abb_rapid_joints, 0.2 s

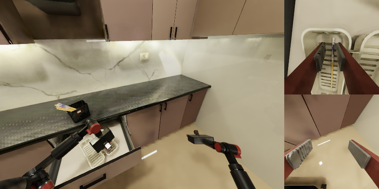R joints 112 -77 -86 -76 17 53 -9, 605 -403 -131, 73 0 -69, 0 -100 1, 70. L joints -116 -78 130 -91 -34 95 88, 492 272 -129, 2 -19 -98, -77 63 -13, 20. Torso joints 497. Base. Camera 100 1 579, 86 3 -51, 2 -100 -2
T_ROB_R: MoveAbsJ [112.2,-76.9,-85.9,-76.3,16.8,53.4,-8.8], vmax, fine, tool0;
T_ROB_R: g_MoveTo 70.0;
T_ROB_L: MoveAbsJ [-115.9,-77.5,129.8,-90.9,-33.6,95.1,88.3], vmax, fine, tool0;
T_ROB_L: g_MoveTo 19.8;
Set_torso [497.0];
Set_base [0.0,0.0,0.0];

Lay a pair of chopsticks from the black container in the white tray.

T_ROB_L: MoveAbsJ [-117.2,-77.4,129.2,-96.9,-31.2,101.3,77.8], vmax, fine, tool0;
T_ROB_L: g_MoveTo 22.0;
